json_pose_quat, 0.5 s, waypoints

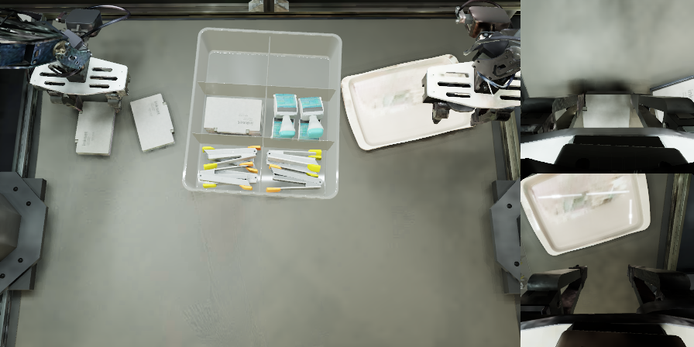R 163 -286 127, 0 -1 -100, -6 -100 1, 49. L 229 304 16, 0 1 -100, -3 -100 -1, 59. Camera -120 -1 850, 26 2 -97, 1 -100 -1
{"right": {"position": [0.163, -0.286, 0.127], "rotation": [0.003, 1.000, -0.028, 0.000], "gripper": 0.049}, "left": {"position": [0.229, 0.304, 0.016], "rotation": [0.003, -1.000, 0.017, -0.001], "gripper": 0.059}}

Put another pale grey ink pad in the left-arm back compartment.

{"right": {"gripper": 0.050}, "left": {"position": [0.251, 0.218, 0.096], "rotation": [0.002, -0.968, 0.252, -0.004], "gripper": 0.036}}
